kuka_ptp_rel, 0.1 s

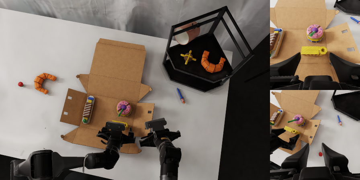R joints 9 69 -47 16 46 -29, 276 -223 157, 41 22 -88, 45 -90 -2, 40. L joints -72 118 -75 55 50 -109, 271 -60 52, 65 1 -76, 3 -100 1, 95. Camera 122 -165 1272, 27 6 -96, 21 -98 0

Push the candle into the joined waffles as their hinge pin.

R: PTP_REL {A1 -1.81, A2 2.17, A3 -1.36, A4 1.89, A5 0.01, A6 -3.28}
R: GRIP(41.4)
L: PTP_REL {A1 -0.17, A2 -1.36, A3 0.12, A4 -0.88, A5 0.26, A6 1.29}
L: GRIP(94.7)
